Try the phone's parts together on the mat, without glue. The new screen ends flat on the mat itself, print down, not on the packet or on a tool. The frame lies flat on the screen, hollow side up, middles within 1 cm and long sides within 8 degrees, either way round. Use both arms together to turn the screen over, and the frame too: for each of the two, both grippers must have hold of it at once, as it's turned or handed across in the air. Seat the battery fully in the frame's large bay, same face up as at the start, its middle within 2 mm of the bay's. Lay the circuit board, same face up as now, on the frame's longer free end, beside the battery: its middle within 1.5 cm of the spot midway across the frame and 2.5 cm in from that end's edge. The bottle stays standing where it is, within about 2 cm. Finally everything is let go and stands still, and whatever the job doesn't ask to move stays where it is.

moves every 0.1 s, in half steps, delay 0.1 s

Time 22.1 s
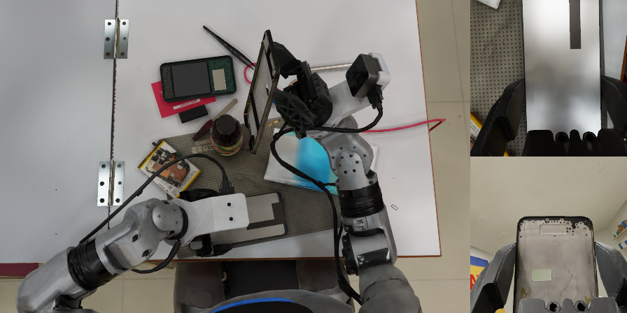C577 R509655310443421522487536592073e549705259 L497729271557582509518498402073e438691243

L498504500500498500508
L498504502
L498504502
L498504502
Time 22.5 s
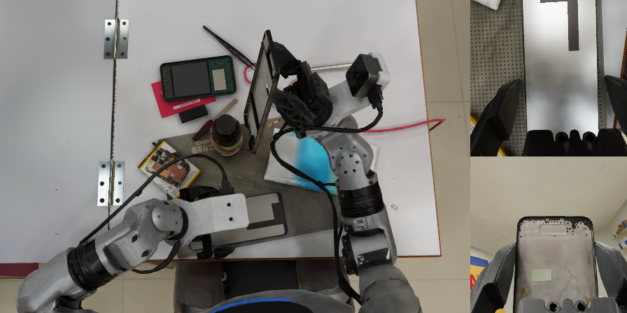C577 R509655310443421522487536592073e549705259 L497729271557581509518498402081e438692243

L498502502
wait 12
L497478503
L497452505
L500412510498498471500
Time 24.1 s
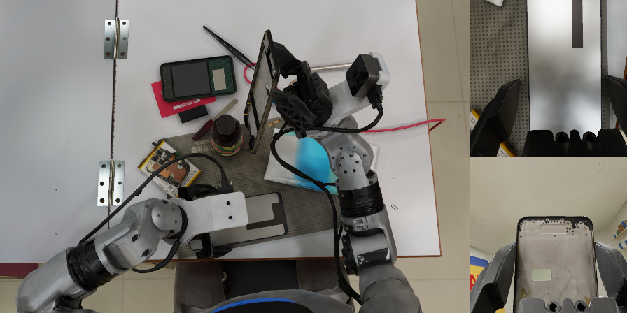C577 R509655310443421522486536592073e549705259 L496727273556582511520500402082e438691242

L505388513497496442500
L504374528497492423500
L505362540500492418500
L499360549502490416500
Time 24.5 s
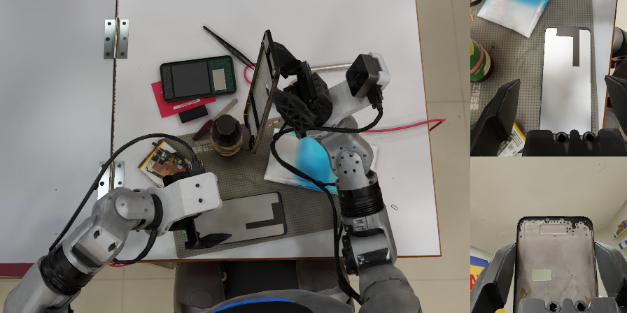C577 R509655310443421522486536592073e549705259 L496711276577563513524490403082e435690238

L494362552502490416500
L492366556501490416500
L487370557501490416500
L484378564500490418500e540534540
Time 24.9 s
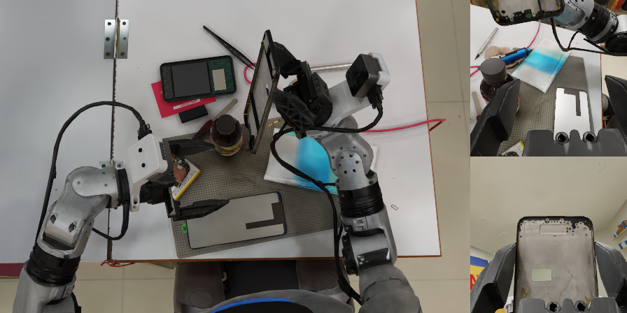C577 R509655310443421522486536592073e549705259 L495691286596521520524478406082e437693239

L480382569500490418500e549532548
L488402569500492428500
L498420561500492438500
L515448540501494459500
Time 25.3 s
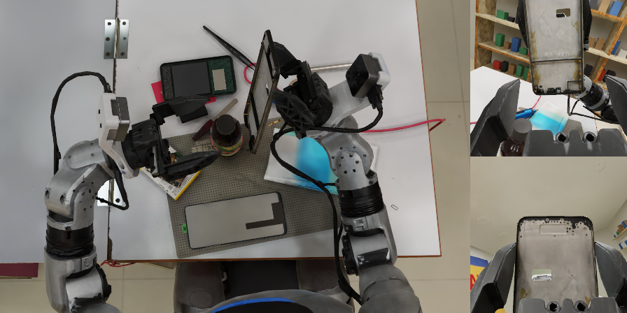C577 R509655310443421522486536592073e549705259 L494674299594477526518466408082e445699246

L524468520504498474500
L518480504505502489500
L509484498506502493500
L503486495505502497500
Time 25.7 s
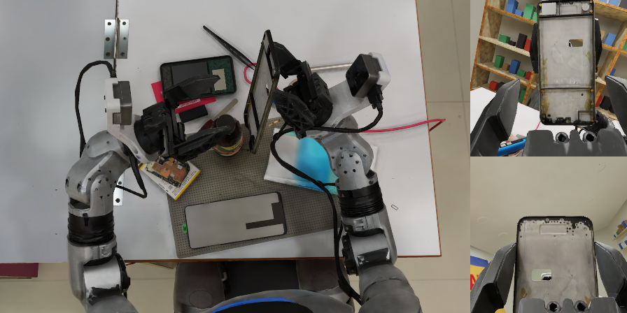C577 R509655310443421522486536592073e549705259 L497671303589465530516463409082e451701249

L504486493505502497500
L504486493505504497500
L504486491505504497500
L504488493505504497500
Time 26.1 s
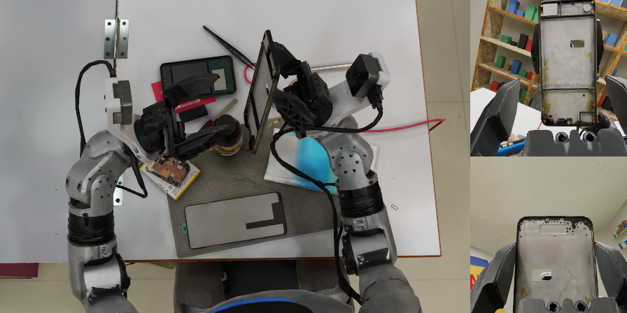C577 R509655310443421522486536592074e549705259 L497670304589465530516463408082e451701249

L503490495
L501494496
L500496498
hold
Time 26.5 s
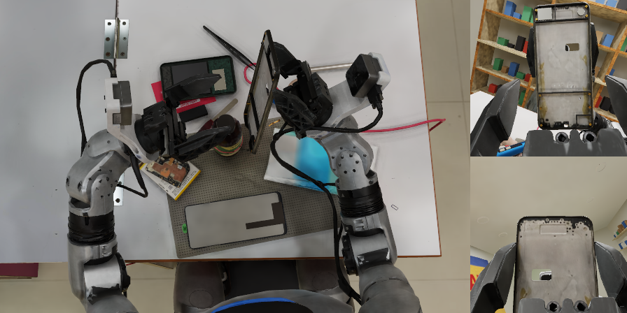C577 R509655310443421522486536592074e549705259 L497669303589463528515464408082e451701249

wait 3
L521504499498502500500
L541508499496504499500
L549508499
L543510501
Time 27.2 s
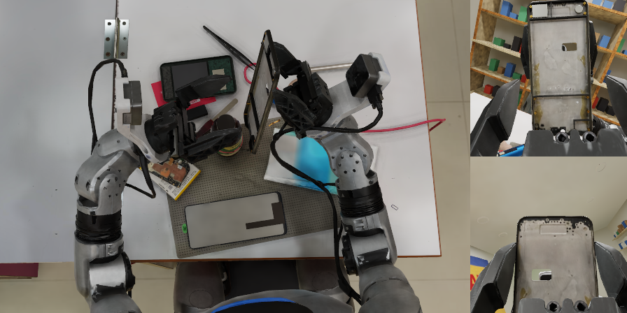C577 R509655310443421522486536592074e549705259 L502669302589462526512463408082e453702250

L532510503
L525512506
L515510505
L507508504
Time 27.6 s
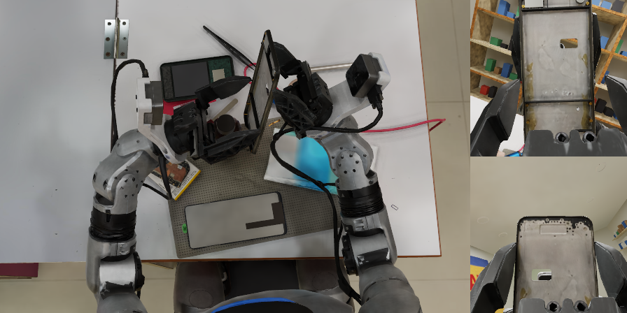C577 R509655310443421522486536592074e549705259 L507670302589461526511463408082e456703251

L502506502
L502506502
L502506502
L502506502
L502504502
hold
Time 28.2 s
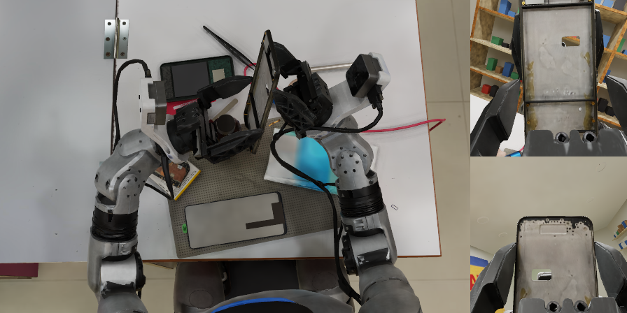C577 R509655310443421522486536592074e549705259 L508670302589462526512463408082e456703251

hold
L500502500498500500478
L500502500498500500478
L500500498498502500488
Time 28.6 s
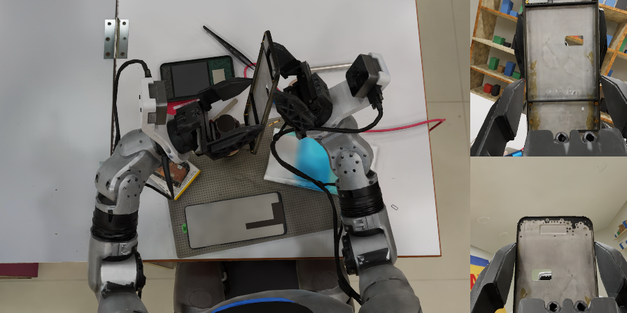C577 R509655309443421522486535592074e549705259 L508670303589463527513463408073e456704251

L500500498500502500489
L500502498500500500489
hold
hold
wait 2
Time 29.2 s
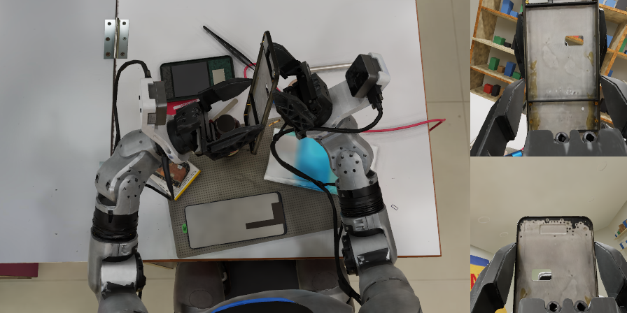C577 R509655309443421522486536592074e549705259 L508670303589463528513463408073e457704251

hold
R500500500500502500514
R500500500500502500512
R500500500500500500508
R497500495 L497496503
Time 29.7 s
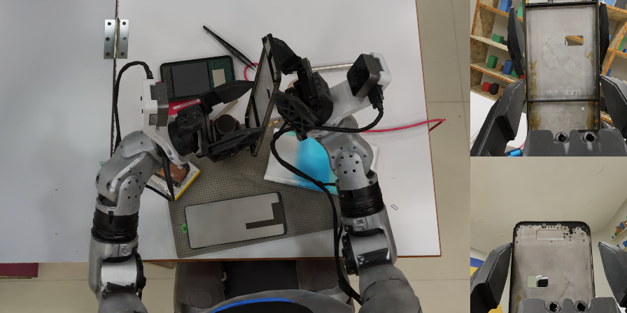C577 R510655310443421523488536592083e549705259 L508671302589463527512462408073e457704250

R497502497 L497496503
L497496503
R521510499 L499496504
R544520498
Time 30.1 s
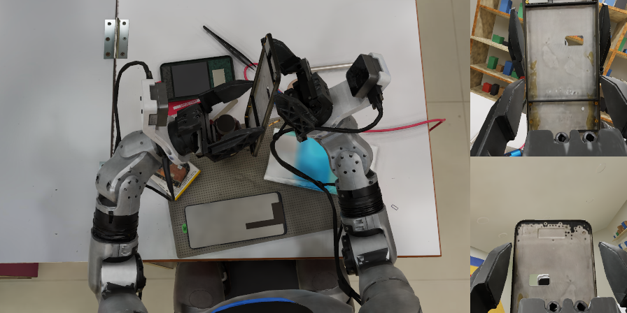C577 R510655309443421522487535593083e550705258 L508671302589463527512463408073e457704250

R551540493
R546554488
R529552488 L483506484
R517540489 L468512468
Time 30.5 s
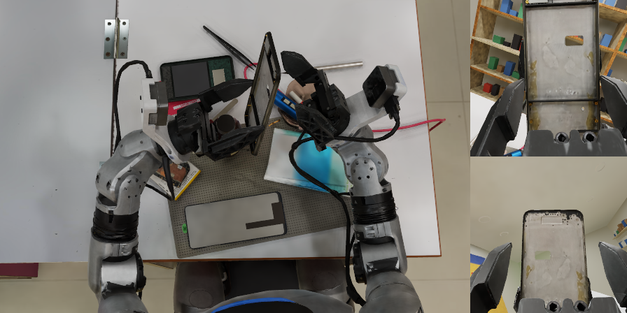C577 R517662308443421522486536592083e554707255 L508671303589463528513463408073e456704250

R508522494 L472530434502506527490
R502512498 L483540412505514552490
R500506500 L496556399505516571490
R500506502 L502562400502516572490
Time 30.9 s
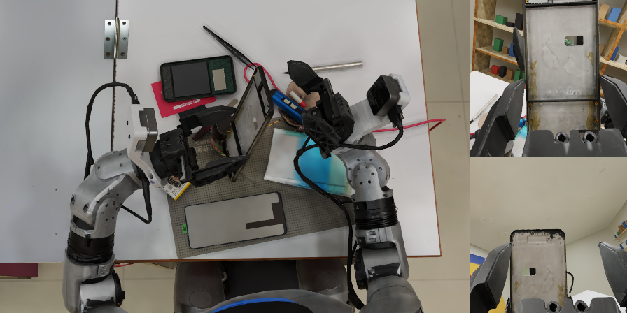C577 R519666307444420522486535592083e554708253 L503677292595483526519468407073e447702243

L500576410502516572490
L496586419502514572490
L489602440502512574490
L485612458501512576490
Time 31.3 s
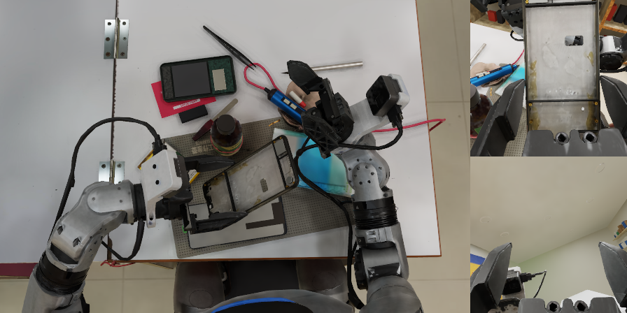C577 R519666307443421522486536592083e554708253 L502690277595525516522480404073e438695238

L481618477503510577490e494474517
L479620485503510577490
L479614491502506572490
L479606493501504568490
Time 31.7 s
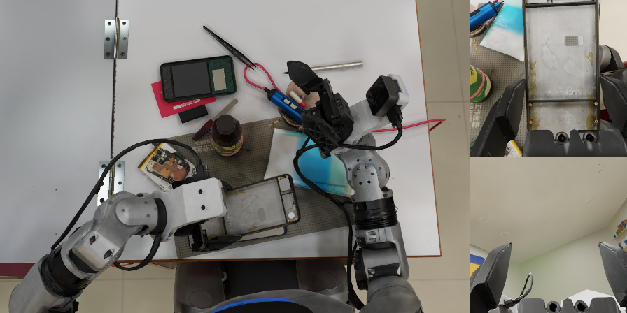C577 R519666307443421522486536592083e554708253 L500708272576564511520494402072e436690241

L483584494498502545490
L484566496498498528490
L489538502497496512490
L493518505499496506490
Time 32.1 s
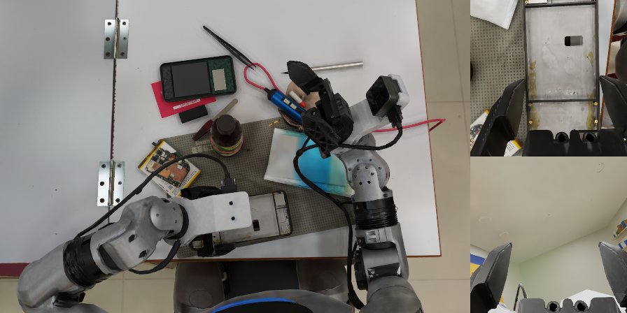C577 R519666307443421522486536592083e554708253 L499721271558581509517499401072e439689246

L493508505
L495504505
L495504505
L495504505
L495502503
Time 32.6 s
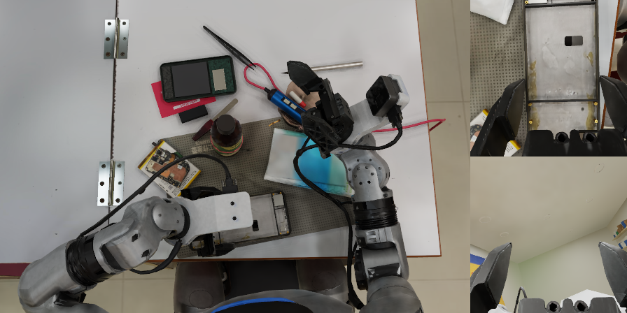C577 R519666307443421522486536592083e554708253 L498722271557582509518499402072e439690246

L497502503
hold
hold
hold
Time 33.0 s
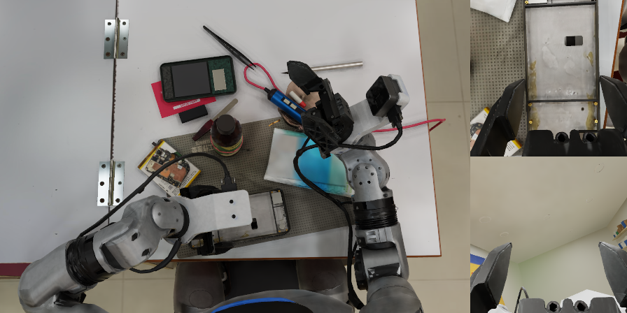C577 R519666307443421522486536592083e554708253 L498722272556582510519499402072e439690246

hold
L500510498
L501522496502500498490
L502524498
L502522500
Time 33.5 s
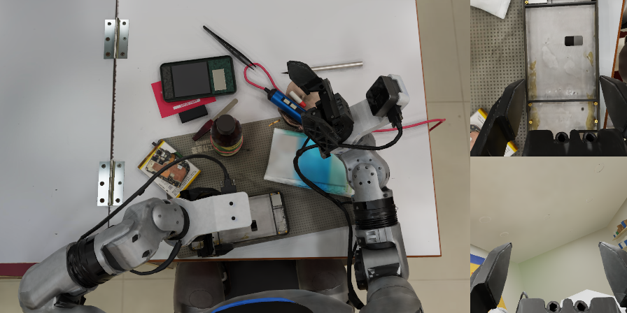C577 R519666307443421522486536592083e554708253 L498725271556582510519499402072e439691245

L502516502
L502514500
L502506500
hold
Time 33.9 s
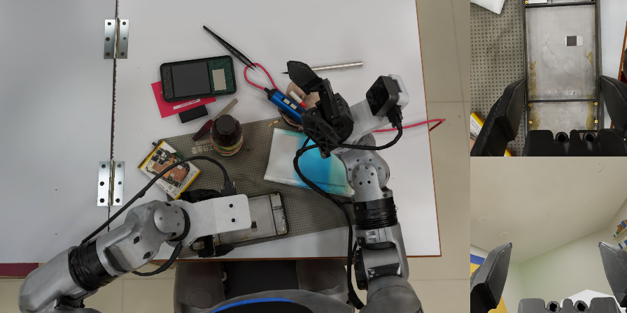C577 R519666307443421522486536592083e554708253 L498728271557582511519500402072e439692243

L500502498500500500514
L500502498500500500512
L500502498500502500508
hold
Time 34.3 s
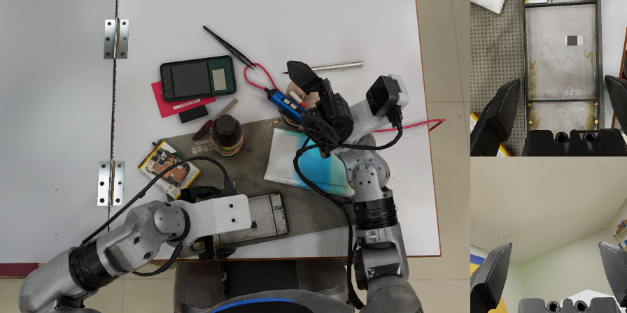C577 R519666307443421522486536592083e554708253 L498728271557582511519500402082e439692243

hold
hold
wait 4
L495476503500492498500
L492454506502484498500
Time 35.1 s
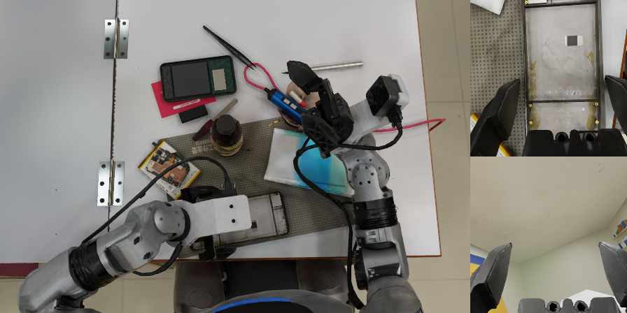C577 R519666307443421522486536592083e554708253 L498728272556582512519501402082e439692243

L473438521504464493496
L455436535505446487500
L435450551508434483500
L425462559510432484500e492516463
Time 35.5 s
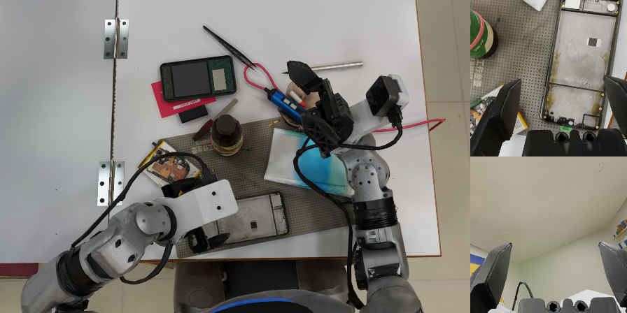C577 R519666307443421522486536592083e554708253 L492718277556578528542502409079e439693241

L416478565509430486500e491514459
L418486563510432482500
L432504556510440482500
L442518548509446486500
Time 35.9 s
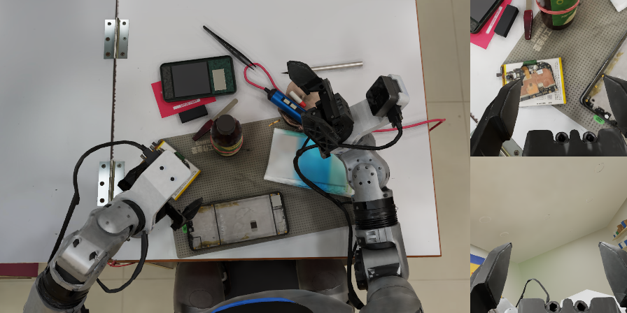C577 R519666307443421522486536592083e554708253 L478716287545572553575502434079e438697235

L463524535508464492500
L477526521505478497500e496502474
L490518508502492500500e490492481
L500510500
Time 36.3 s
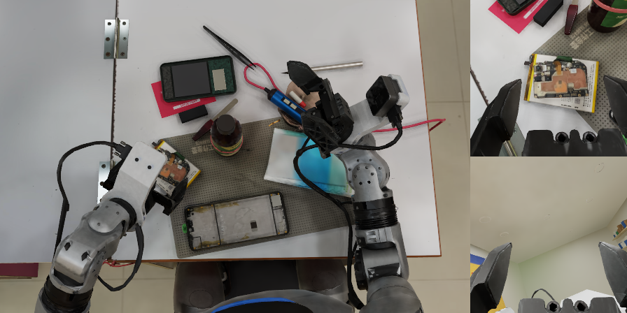C577 R519666307443421522486536592083e554708253 L471719293535567565588501452079e440701230

L509504496
L507504495
L505504495
L505504495
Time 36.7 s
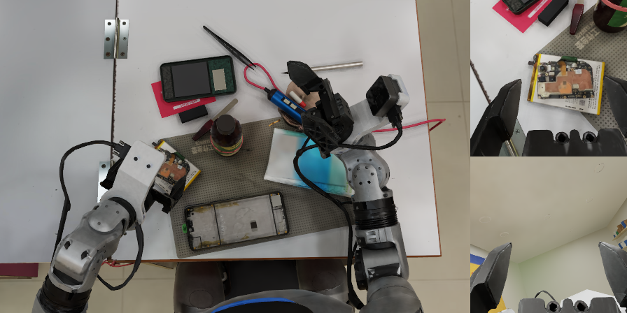C577 R519666307443421522486536592083e554708253 L471720293534567566588501453079e439700229

L505502495
L503502497
hold
hold
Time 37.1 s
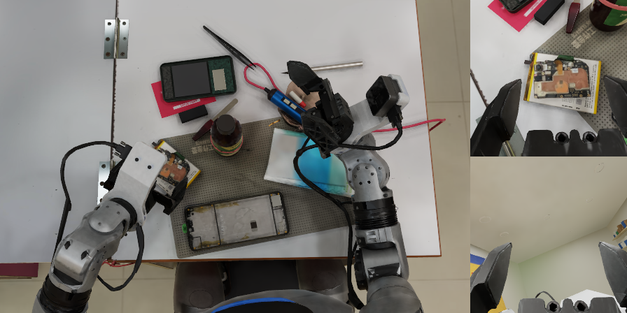C577 R519666307443421522486536592083e554708253 L472720293536567565588500452079e439701229

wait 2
L500512498
L500524498500498500500
L498530500
L495528503
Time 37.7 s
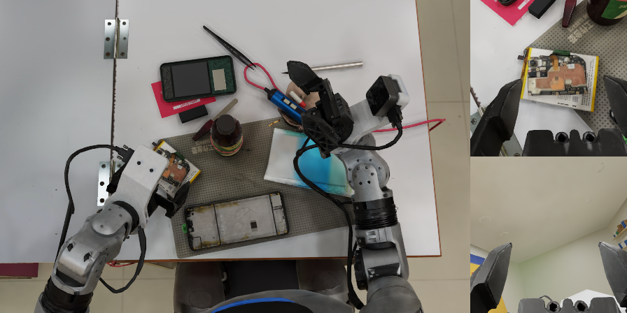C577 R519666307443421522486536592083e554708253 L473723291536568564588498452079e439701227

L497524503
L495520505
L495514505
L495512503
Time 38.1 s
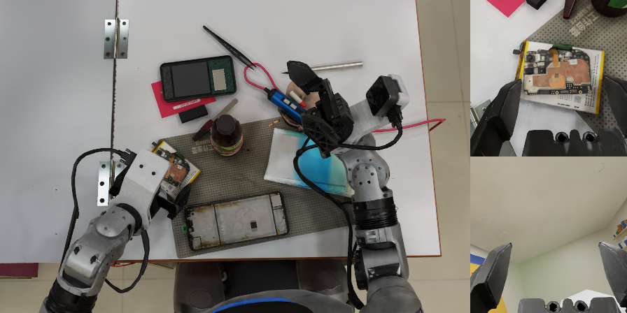C577 R519666307443421522486536592083e554708253 L473727292536567565588498452079e439702225

L494510501
L494508499
L494508499497498503480
L494508499497498503480
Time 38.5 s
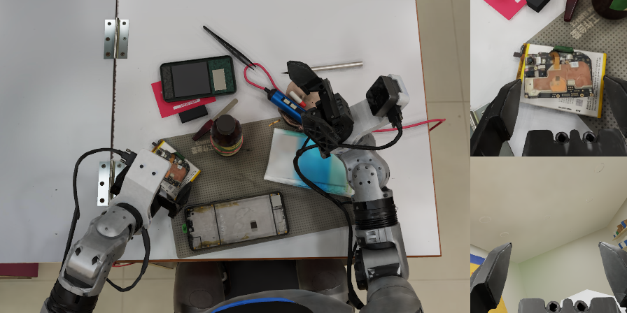C577 R519666307443421522486536592083e554708253 L473727292536566566588499452075e439702225

L495510497498498502490
L495510497498498502493
L495508497498498502493
L497508497497498503493
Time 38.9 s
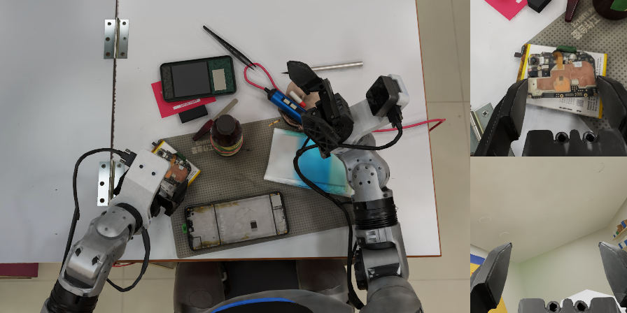C577 R519666307443421522486536592083e554708253 L473727292536566566588499453067e440702225

L497508497
L497506497
L497506495
L497506495
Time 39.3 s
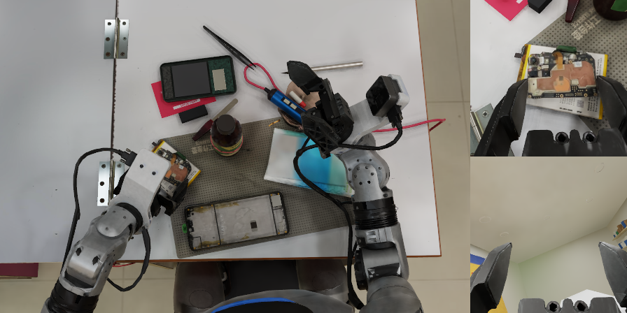C577 R519666307443421522486536592083e554708253 L473727293536566566588500453067e439702225

L497506497
L497506497
L498506498
L498504498
L498504498
L498504498
L498504498
L498504498
L498504498
L499484494498508500490
L502462490498516500490
L514440474498540498490
L531422464504560493490
L545426453508570492490
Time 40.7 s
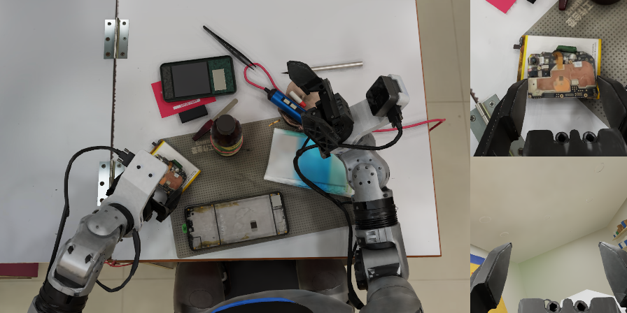C577 R519666307443421522486536592083e554708253 L471724288541571557581500442067e436697225

L556440443508574490504
L558462435510576490500
L555476430510576492490
L549494437510572492490
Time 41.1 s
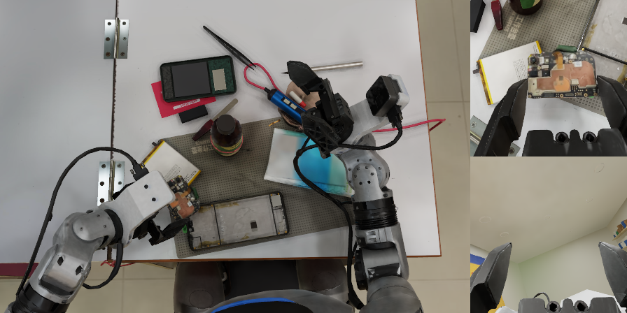C577 R519666307443421522486536592083e554708253 L478718277563570534551496414067e431687223

L541508446510568494490
L525518469509546496490
L516518485509528496490
L509506498507512497504
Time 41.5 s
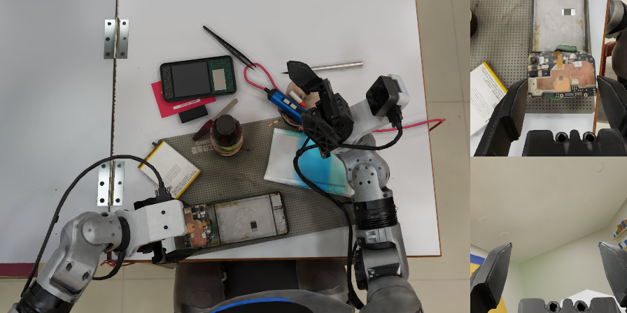C577 R519666307443421522486536592083e554708253 L484722268572568512521496402067e431687223

L508496502507508497490
L507488504507506495493
L507486506507506495493
L507484506507506495493
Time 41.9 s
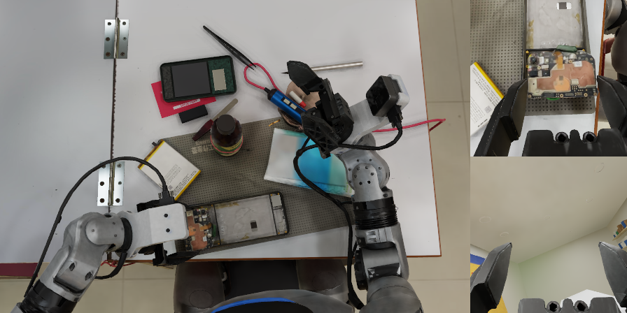C577 R519666307443421522486536592083e554708253 L484724267572568511519496402067e431688223

L507484506507504495490
L505488503507504495490
L503490503505502497490
L502494500
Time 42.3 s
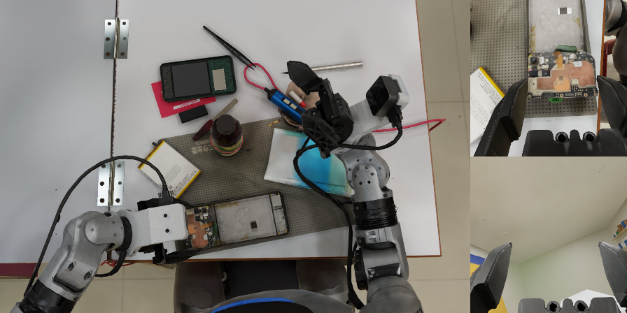C577 R519666307443421522486536592083e554708253 L484722268573567511517498401067e431688223

hold
L500500500500500500504
L500500500500500500490
L500500500500500500493
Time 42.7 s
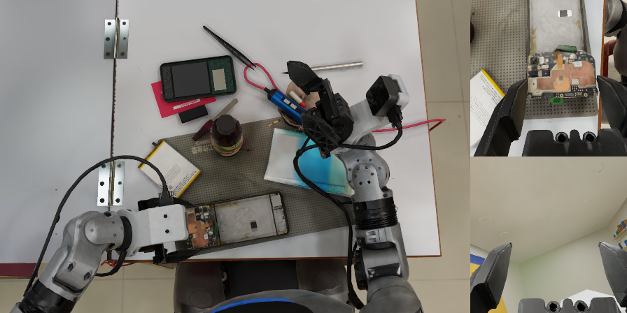C577 R519666307443421522486536592083e554708253 L485722268574567512516499401067e431688223

L500508500498500500493
L500518502498500500493
L500522502
L500522502
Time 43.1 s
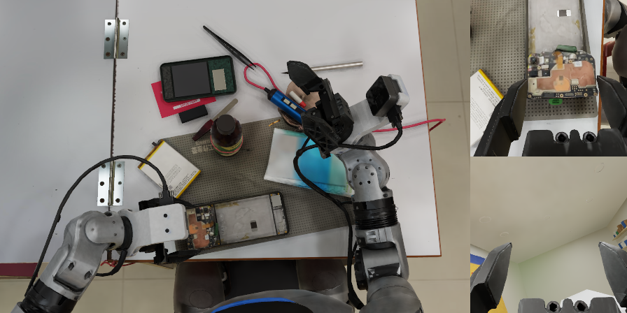C577 R519666307443421522486536592083e554708253 L485723268574566511517498401067e432689223

L500518502
L500516502
L500510502
L500506500
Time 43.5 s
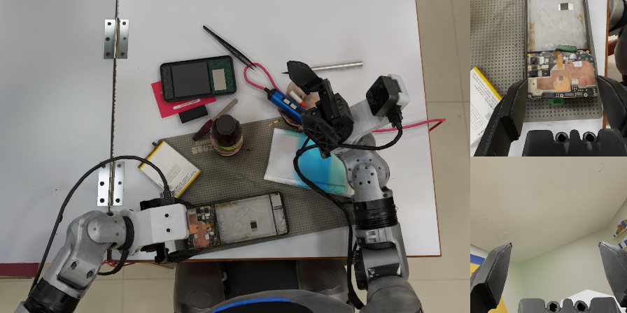C577 R519666307443421522486536592083e554708253 L485726269574566511516498401067e432690223

L500504500500500500514
L500504500500500500511
L500504500500500500506
hold
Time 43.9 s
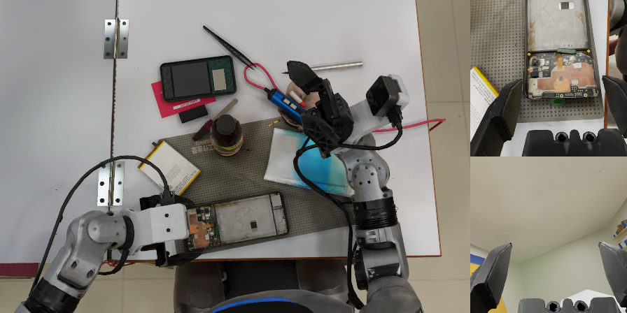C577 R519666307443421522486536592083e554708253 L485726269574566511516498401077e432690223

hold
hold
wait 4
L497476503501510506500
L496454507504518511500
